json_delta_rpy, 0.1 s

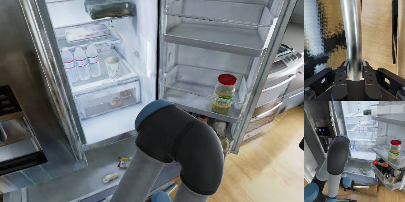R 281 -96 148, 31 34 -89, -93 -8 -36, 23. Camera -122 1 1172, 69 -34 -63, -43 -90 0

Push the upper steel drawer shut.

{"arm": {"position": {"x": 12.0, "y": 0.0, "z": -0.1}, "grip": 0.00}}
